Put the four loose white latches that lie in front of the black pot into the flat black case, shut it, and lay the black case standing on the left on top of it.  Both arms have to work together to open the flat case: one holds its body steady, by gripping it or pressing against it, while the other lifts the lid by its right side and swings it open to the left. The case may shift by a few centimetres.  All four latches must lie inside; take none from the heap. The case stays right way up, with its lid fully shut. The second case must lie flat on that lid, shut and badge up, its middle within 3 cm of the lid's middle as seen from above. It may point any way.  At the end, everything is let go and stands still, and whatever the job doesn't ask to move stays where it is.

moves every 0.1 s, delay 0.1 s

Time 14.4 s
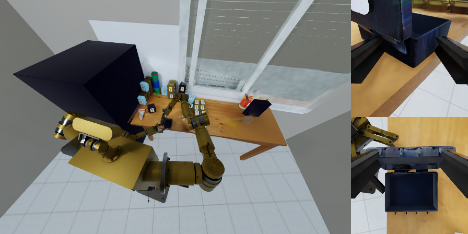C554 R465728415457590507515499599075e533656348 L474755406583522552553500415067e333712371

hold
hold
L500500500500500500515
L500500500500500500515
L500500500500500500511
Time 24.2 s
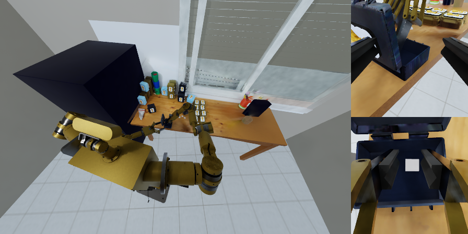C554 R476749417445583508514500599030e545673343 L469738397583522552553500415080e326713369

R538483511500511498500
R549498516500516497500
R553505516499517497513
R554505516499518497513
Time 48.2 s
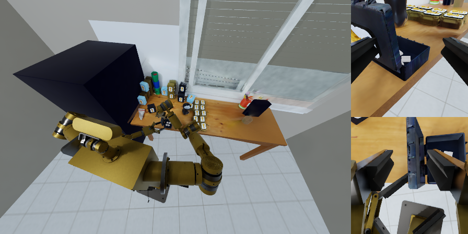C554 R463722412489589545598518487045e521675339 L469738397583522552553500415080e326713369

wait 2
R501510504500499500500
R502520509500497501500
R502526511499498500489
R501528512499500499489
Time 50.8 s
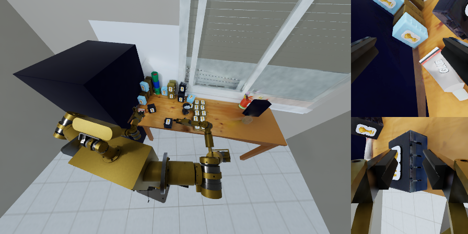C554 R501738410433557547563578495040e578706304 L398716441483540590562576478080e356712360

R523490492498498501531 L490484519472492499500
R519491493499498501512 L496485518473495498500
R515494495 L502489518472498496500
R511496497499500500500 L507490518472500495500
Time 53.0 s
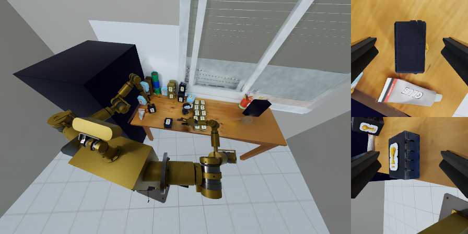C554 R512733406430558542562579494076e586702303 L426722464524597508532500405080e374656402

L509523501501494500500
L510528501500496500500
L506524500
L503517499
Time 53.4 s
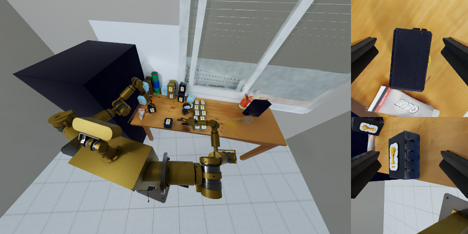C554 R512733406430558542562579494076e586702303 L430731466524596512541501409080e375661400

L502509499500501500460
L500503499500501500460
L500501500500500500460
L500501500500500500460
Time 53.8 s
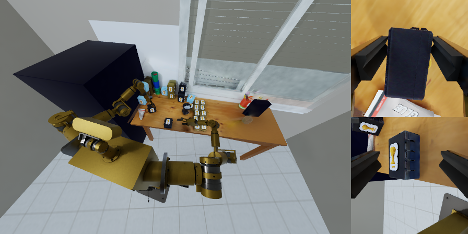C554 R512733406430558542562579494076e586702303 L431734466524596511541501409056e375662399

L500500500500500500460
L500500500500500500460
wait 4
L500496500
L500492500
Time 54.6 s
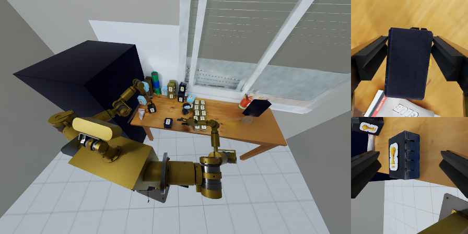C554 R512733406430558542562579494076e586702303 L431734466524596511541501409056e375662400

L500484500
L500478501
L508479506502491496490
L515484509504483492490
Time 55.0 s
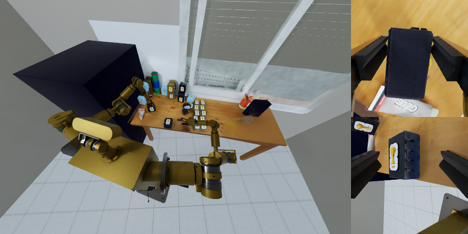C554 R512733406430558542562579494076e586702303 L431727466525596513543501410056e375661400

L520489509505481488490
L522490509506480486490
L523490508507480483490
L525489507507481480490
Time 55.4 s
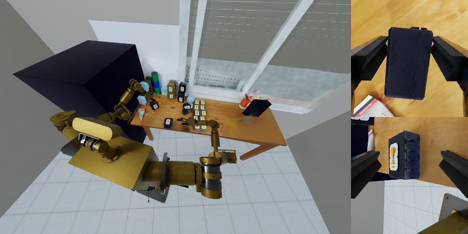C554 R512733406430558542562579494076e586702303 L439720471536588530569497427056e375673394

L524492504506483477490
L524492502506485475490
L523496496505488474490e482551462
L522500491503490473490e477549459
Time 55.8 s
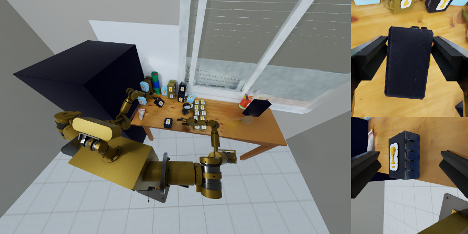C554 R512733406430558542562579494076e586702303 L451713475555567550580475445055e374692380

L516504486500494473490
L514506482498496473490
L513509475494498472490
L514511468491500471490e469529461
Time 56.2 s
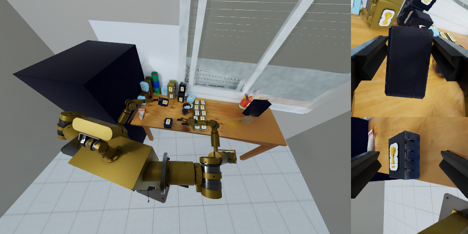C554 R512733406430558542562579494076e586702303 L459711470573539557567444452055e365709363

L509514464488501473490e463525466
L504521459487503477490
L503522455483503478490
L501522455481503480490
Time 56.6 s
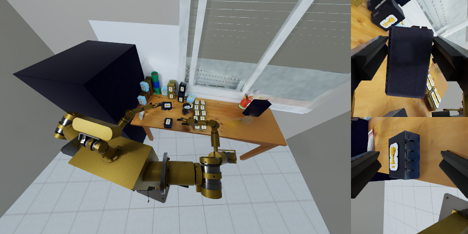C554 R512733406430558542562579494076e586702303 L464715453586515549537414463055e354718347

L501520451479503481490e470510470
L500522448478503483490e468508471
L499523452481503487490
L498521458482502490490
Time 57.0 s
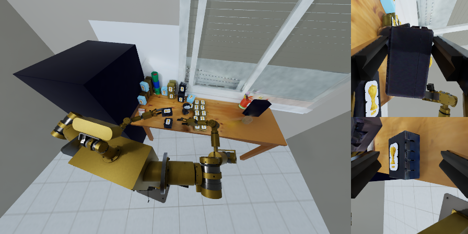C554 R512733406430558542562579494076e586702303 L465722433590504543509401491055e344722335

L498515468486501493490
L498510476490500495490e482501489
L499506488495500497490e484501499
L499506495
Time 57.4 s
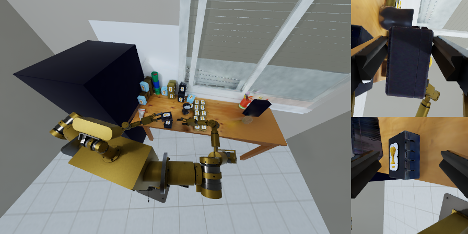C554 R512733406430558542562579494076e586702303 L465727421591502541498400509055e339723326

hold
hold
hold
L501507498499500501490
L501515495
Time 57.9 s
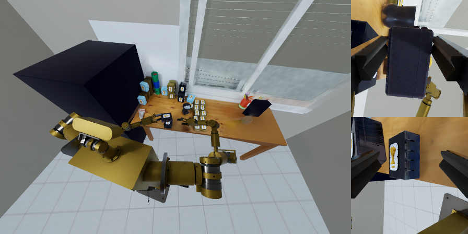C554 R512733406430558542562579494076e586702303 L464728420591502541498400510055e337723327

L501521495e486501510
L500524497e486501514
L498522499
L499515500
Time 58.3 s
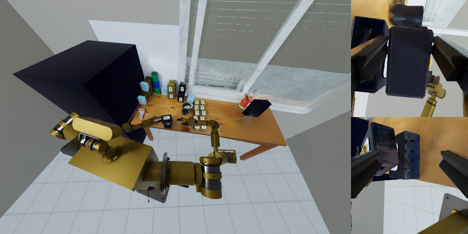C554 R512733406430558542562579494076e586702303 L465735419591503541498400510055e334723329

L500506501500501500516
L500500501499501500516
L500500500500500500514
L500500500501500500505
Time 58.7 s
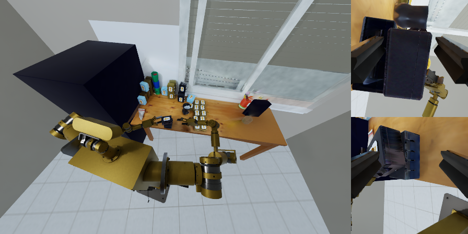C554 R512733406430558542562579494076e586702303 L465739419592503540499401511067e333723330

hold
hold
hold
hold
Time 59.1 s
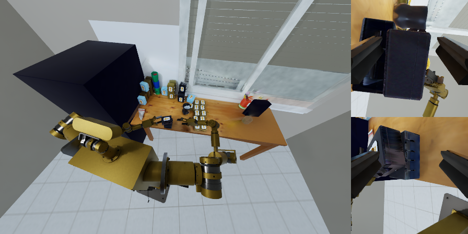C554 R512733406430558542562579494076e586702303 L464739419592503540499401510069e333723330

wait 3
L492500496
L484500493
L475498489
L467494486
L471490487
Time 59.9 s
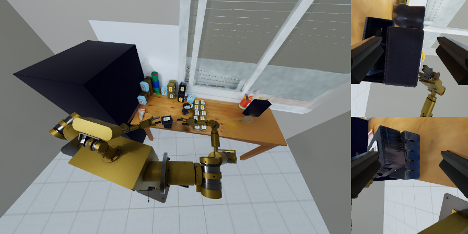C554 R512733406430558542562579494076e586702303 L459737417592502540498401510069e329723327

L477486489
L484487492
L488491494
L494495497
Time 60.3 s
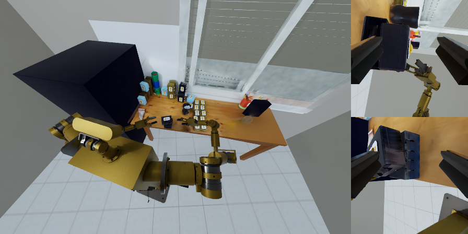C554 R512733406430558542562579494076e586702303 L448731412591503540498401511069e319722321

L498500499
hold
hold
hold
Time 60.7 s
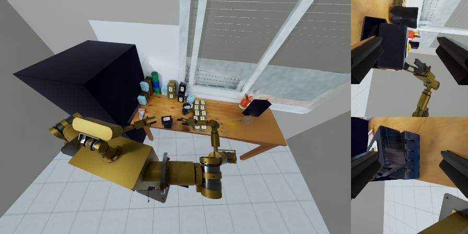C554 R512733406430558542562579494076e586702303 L447730412591503540498401510069e318721321

hold
hold
hold
hold
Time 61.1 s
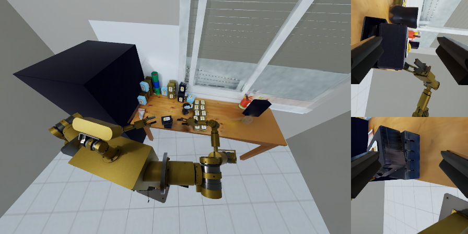C554 R512733406430558542562579494076e586702303 L447730412591503540499401510069e318721321

hold
hold
hold
hold
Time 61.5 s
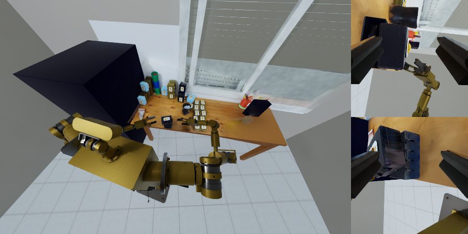C554 R512733406430558542562579494076e586702303 L447730412591503540499401510069e318721321

hold
hold
hold
hold
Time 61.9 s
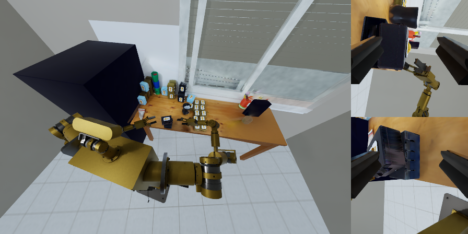C554 R512733406430558542562579494076e586702303 L447730412591503540499401510069e318721321

done
